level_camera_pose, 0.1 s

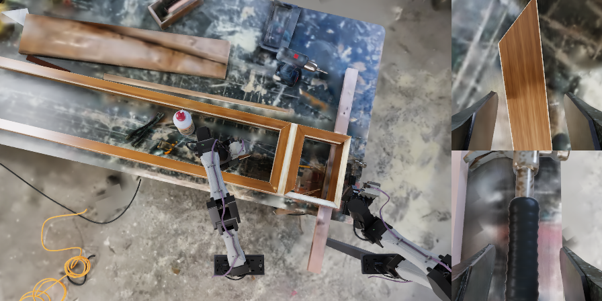R 549 1267 59, 22 51 83, 97 -2 -25, 56. L 26 1275 191, 66 74 9, 23 -9 -97, 58. Camera 1313, 0 99 17, 100 0 0
R637817265522551583597498475056 L507819298566574509523491403058

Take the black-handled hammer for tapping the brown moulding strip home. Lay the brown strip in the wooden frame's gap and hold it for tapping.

R636820266520551584597499477056 L506818299563577513521499402057
